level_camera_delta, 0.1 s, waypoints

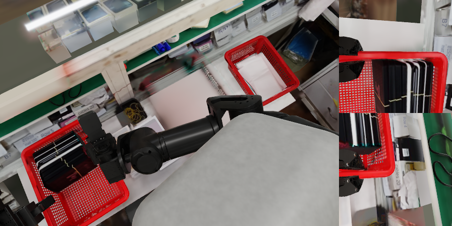R -252 814 173, -43 78 46, 85 16 51, 6. L -375 813 -35, 0 95 31, 84 -17 51, 6. Camera 889, 0 96 29, 100 0 0

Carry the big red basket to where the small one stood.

R497505498500498500494 L498509497499499500494
